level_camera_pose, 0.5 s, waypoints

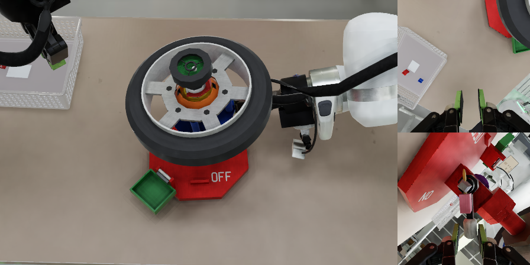R 39 760 462, -97 24 -4, -15 -73 -67, 28. L -235 576 446, 0 100 1, 61 0 -80, 23. Camera 861, -1 88 47, 100 1 0
R510690366403524496485427433028 L441644361500600501561500420023

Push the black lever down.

R510696369403524496480409463029 L441644361500600501561501421023
